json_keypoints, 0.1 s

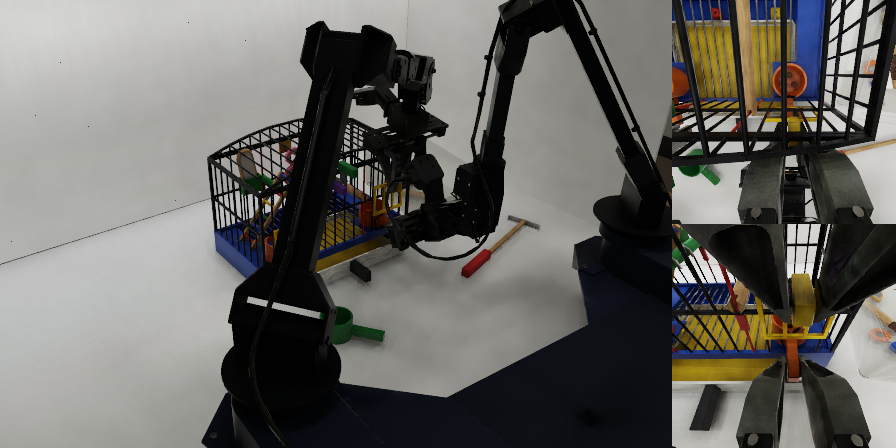R 332 -118 58, 90 2 -44, 3 -100 0, 11. L 331 -120 143, 13 1 -99, 4 -100 0, 12. Camera -485 553 668, 72 -48 -50, -56 -83 0
{"right": {"points": [224.8, -120.2, 110.7, 332.0, -101.9, 57.8, 332.9, -133.3, 57.9]}, "left": {"points": [315.2, -120.8, 261.8, 331.7, -135.6, 142.8, 330.3, -104.1, 142.9]}}

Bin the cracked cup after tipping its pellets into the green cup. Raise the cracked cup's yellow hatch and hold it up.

{"right": {"points": [223.7, -119.8, 121.3, 331.4, -107.5, 68.8, 331.8, -127.5, 68.8]}, "left": {"points": [314.7, -121.1, 281.0, 331.9, -131.1, 162.2, 331.0, -111.1, 162.1]}}
